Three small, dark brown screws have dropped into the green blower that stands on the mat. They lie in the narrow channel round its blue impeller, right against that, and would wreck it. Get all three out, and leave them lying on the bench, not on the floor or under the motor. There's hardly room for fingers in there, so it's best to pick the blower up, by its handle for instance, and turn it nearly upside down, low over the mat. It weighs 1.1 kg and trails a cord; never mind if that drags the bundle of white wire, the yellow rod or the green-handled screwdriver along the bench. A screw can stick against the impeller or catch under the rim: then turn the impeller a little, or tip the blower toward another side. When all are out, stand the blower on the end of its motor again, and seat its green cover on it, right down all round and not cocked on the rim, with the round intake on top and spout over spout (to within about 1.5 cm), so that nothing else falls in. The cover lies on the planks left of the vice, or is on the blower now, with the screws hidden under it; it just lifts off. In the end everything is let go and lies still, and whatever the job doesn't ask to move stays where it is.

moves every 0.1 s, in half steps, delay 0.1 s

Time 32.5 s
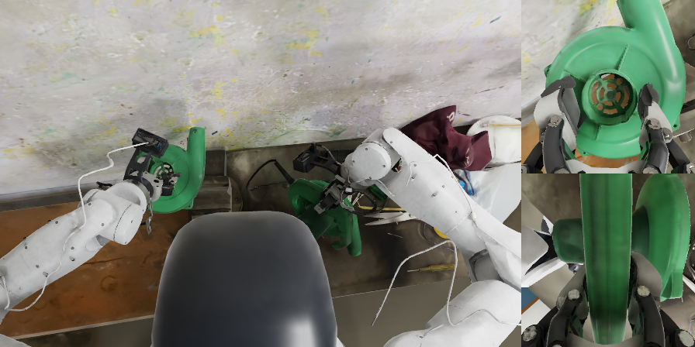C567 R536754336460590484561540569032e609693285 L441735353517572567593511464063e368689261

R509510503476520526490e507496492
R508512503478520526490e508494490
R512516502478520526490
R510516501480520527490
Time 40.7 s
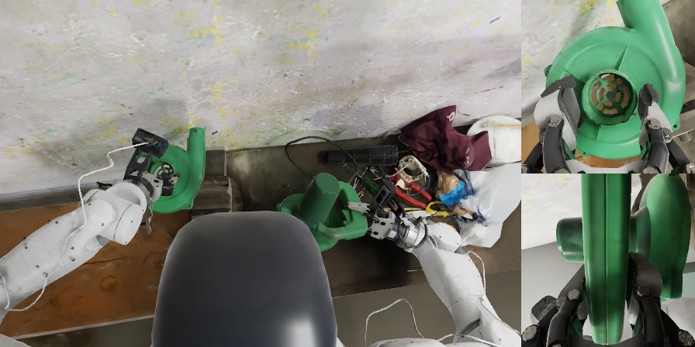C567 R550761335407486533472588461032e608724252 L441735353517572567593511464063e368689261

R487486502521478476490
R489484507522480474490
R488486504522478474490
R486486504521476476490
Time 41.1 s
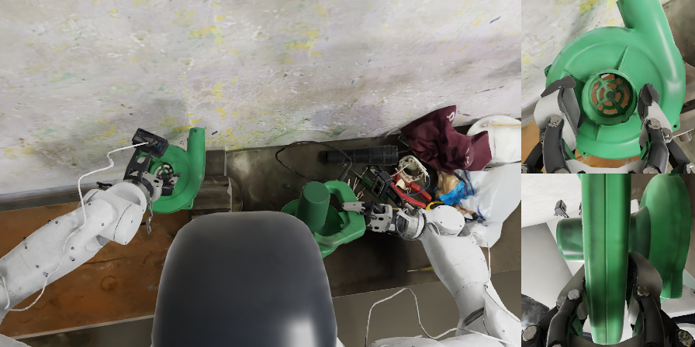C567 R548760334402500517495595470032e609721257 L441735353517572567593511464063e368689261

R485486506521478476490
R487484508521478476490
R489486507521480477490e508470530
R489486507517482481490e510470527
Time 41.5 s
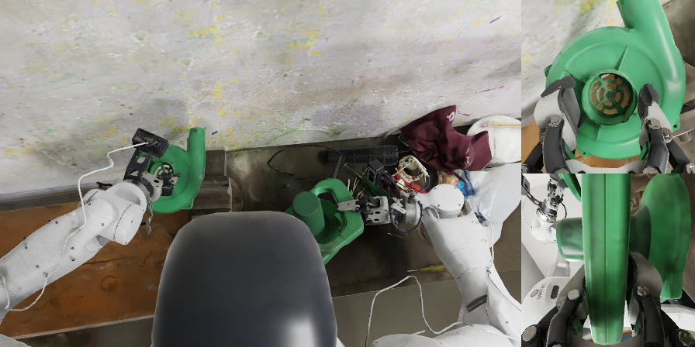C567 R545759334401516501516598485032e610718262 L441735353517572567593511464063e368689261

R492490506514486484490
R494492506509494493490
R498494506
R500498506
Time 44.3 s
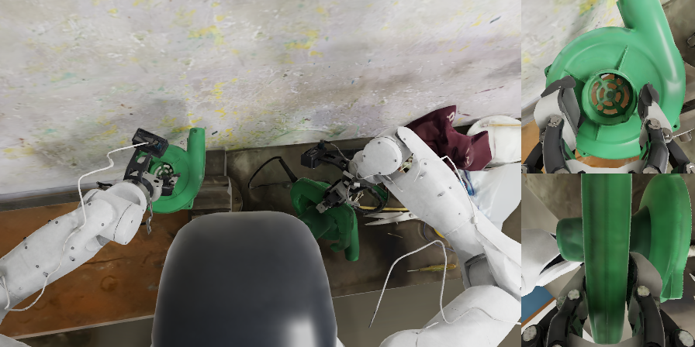C567 R536754335456588481560545566032e609699284 L441735353517572567593511464063e368689261

R492502497526478479490e502462513
R497504501529478478490
R501504504530480481490
R497508501529478483490
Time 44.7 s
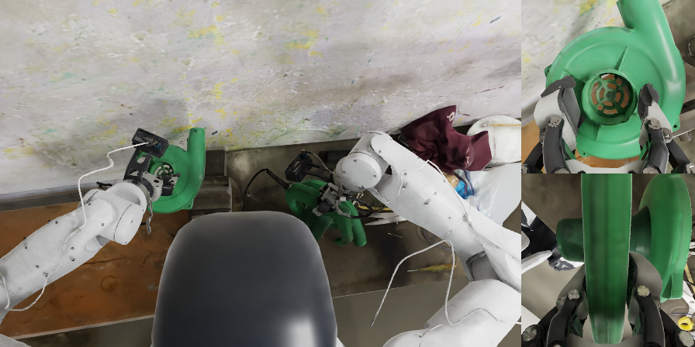C567 R534754335471595492553523582032e609694286 L441735353517572567593511464063e368689261

R496510501531478483490e504478501
R499514502531478483490e507476498
R504512506532478486490
R507514509532478488490
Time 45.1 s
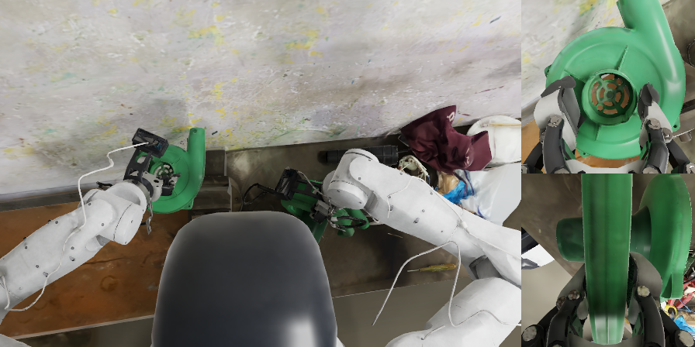C567 R533756334481598509539499592032e609691286 L441735353517572567593511464063e368689261

R506514508532478488490
R506518508533480490490
R506522506533478490490
R511520506532478492490
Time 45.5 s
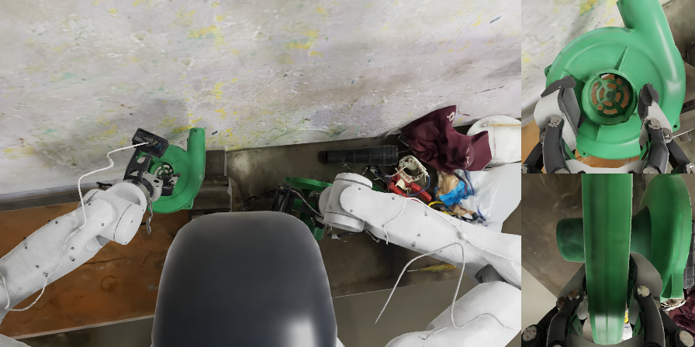C567 R533758336485595528524475594032e611691283 L441735353517572567593511464063e368689261

R510518508534478495490
R511514510534480495490
R512514508534480495490
R512510508535480497490
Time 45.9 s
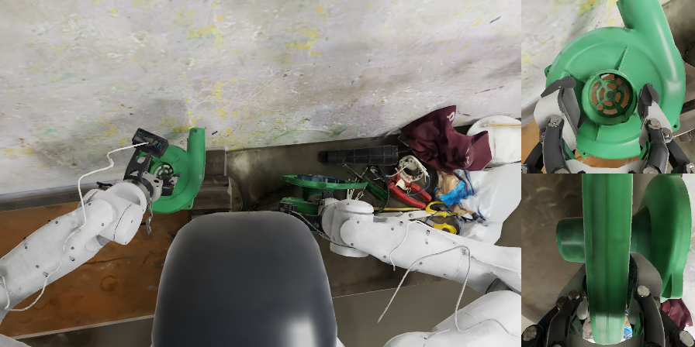C567 R534760338483586547508453588032e615692277 L441735353517572567593511464063e368689261

R512508508534480499490
R514508509534480501490
R513508511535480502490
R513510511535480504490
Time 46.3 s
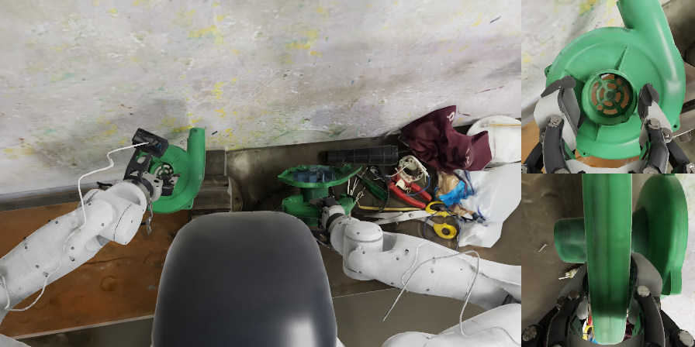C567 R535762340474573563495434575032e619692269 L441735353517572567593511464063e368689261

R511510510534480505490
R514514509536482506490
R514516509536482506490
R513520506533480507490
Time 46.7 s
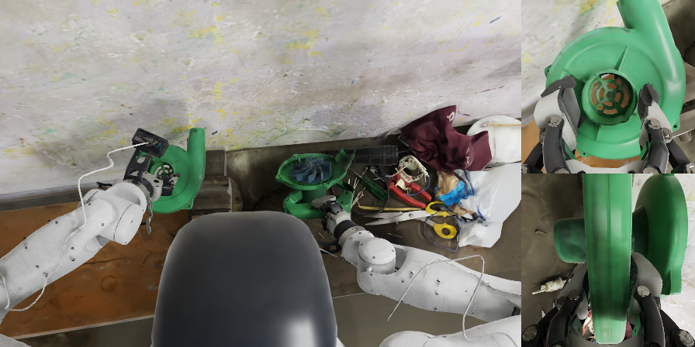C567 R536763342460555574489417555032e621692263 L441735353517572567593511464063e368689261

R511520506533478509490
R511520506535478510490
R507520505534478512490
R500522500531478513490
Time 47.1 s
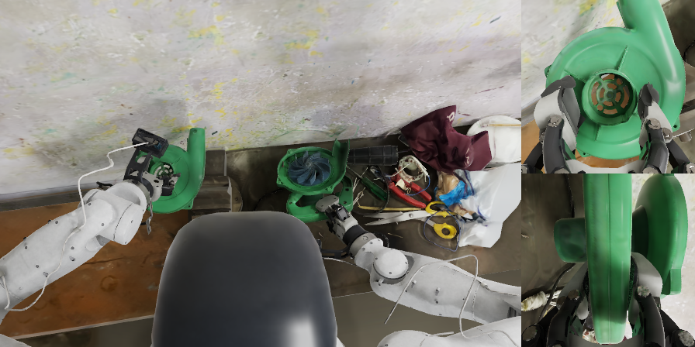C567 R538767344446534577489406534032e621694263 L441735353517572567593511464063e368689261

R500522500530480512490
R499516497520486509490
R497512497514488507490
R495506496514488507490e490526499
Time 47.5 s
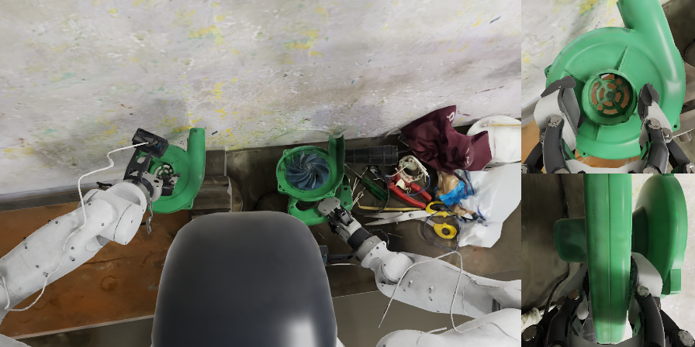C567 R538772344436518575494402518032e618700266 L441735353517572567593511464063e368689261

R495504496514490507490e491528497
R499502497513492506490
R496500499513492506490
R496500499514492507490
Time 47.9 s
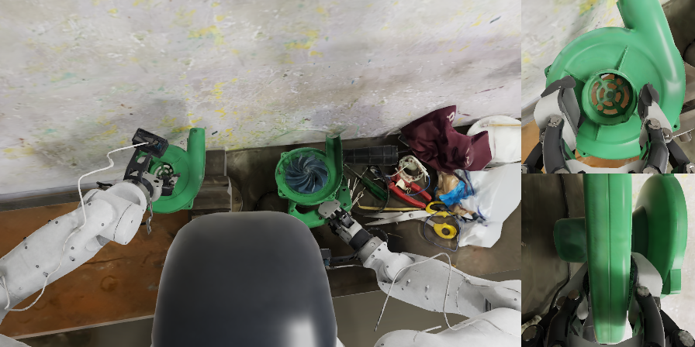C567 R538774344432511572497401512032e616705267 L441735353517572567593511464063e368689261

R496496499513492506490
R497494497508494503490
R495490496506498502490e501506490
R494488498e502506488
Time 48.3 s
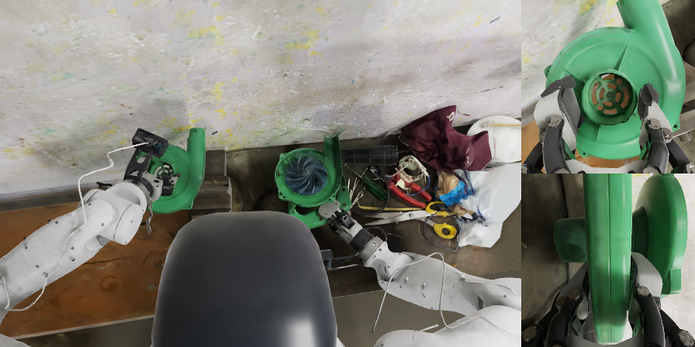C567 R538776344429507571498400508032e614707268 L441735353517572567593511464063e368689261

R497490497
R498490495
R499492497
R500494500
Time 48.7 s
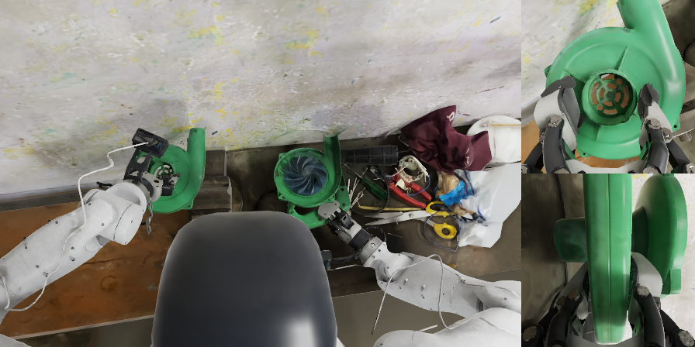C567 R538775344429505570499400506032e615708267 L441735353517572567593511464063e368689261

R500494500
hold
hold
hold
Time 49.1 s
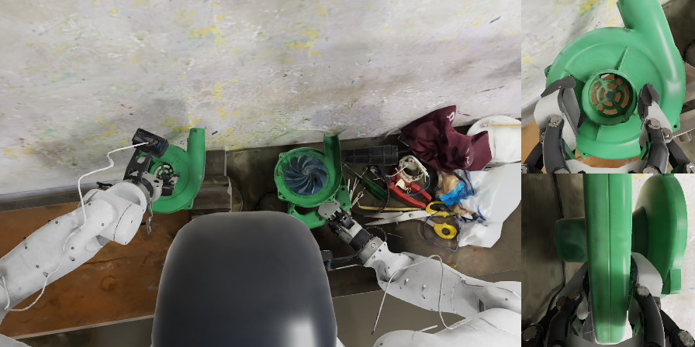C567 R538774344429505570499400506032e615708267 L441735353517572567593511464063e368689260

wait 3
L473504486497502501490
L446506473494506500490
L428506469494504500490
L453502482
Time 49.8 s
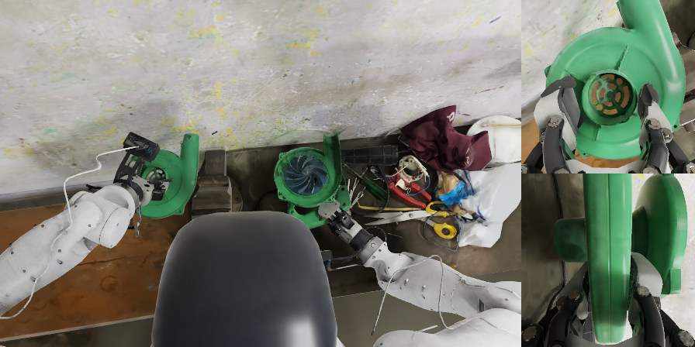C567 R538774344429504570499400506032e615708267 L434736350519574564592510461063e365686255

L454504480496502501490
L446504473494508498490
L426506470494504500490
L450506480
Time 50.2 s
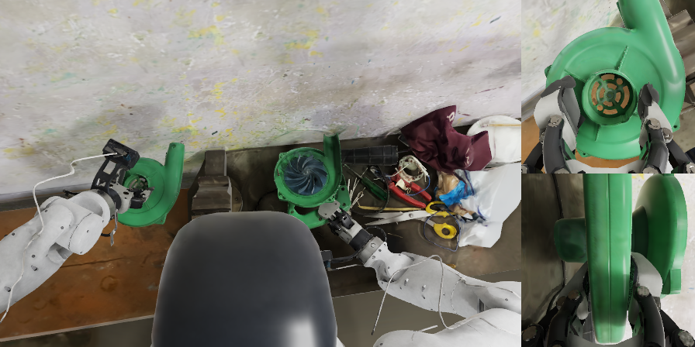C567 R538774344429504570499400506032e615708267 L424736345523576561590508457063e362679244

L454504480496502501490
L446504473494506500490
L423506471493504502490
L452506481
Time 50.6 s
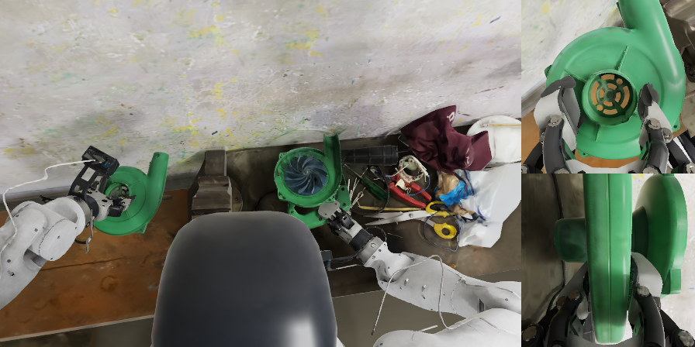C567 R538774344429504570499400506032e615708267 L414737340524578558588506454063e361672236

L452512479496502499490
L446518473494506498490
L429522471493502502490
L441532473
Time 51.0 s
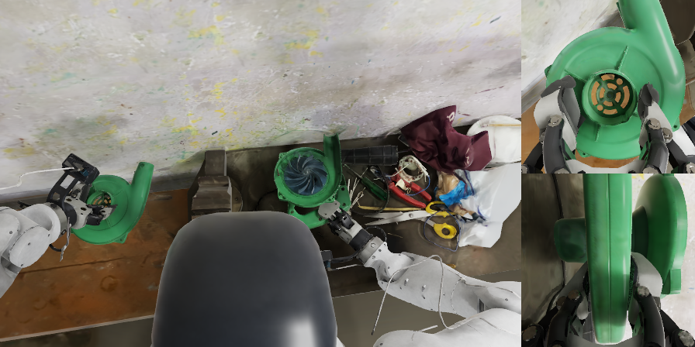C567 R538774344429504570499400506032e615708267 L404739335527580554587505451063e361667229

L446544473496502501490
L454544474494502500490
L462550481
L469562485
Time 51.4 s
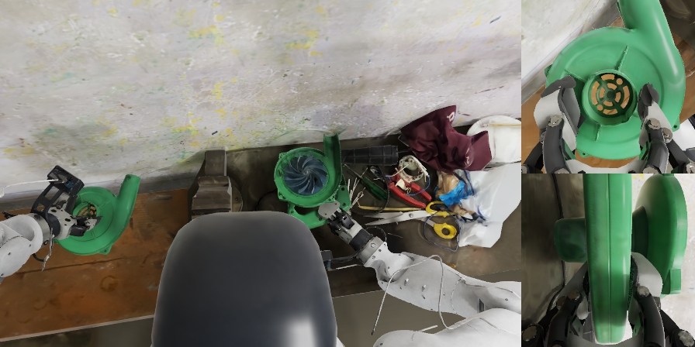C567 R538774344429504570499400506032e615708267 L394746331527581552586504449063e362665226

L474568483496502499490
L482570485
L483574488
L486578487
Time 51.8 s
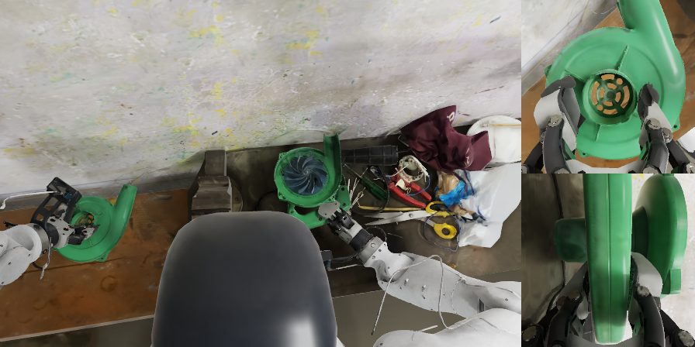C567 R538774344429504570499400506032e615708267 L389759329528581552585503448063e362667228

L489552490
L491552490
L487562494
L486578487
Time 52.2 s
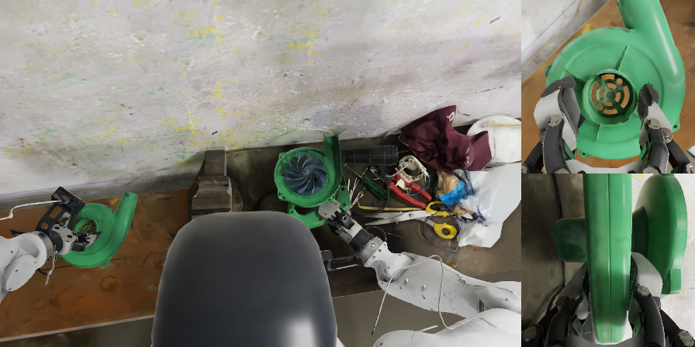C567 R538774344429504570499400506032e615708267 L387770328528581552585503448063e361671231

L489552490
L491550490
L487560494
L493558491
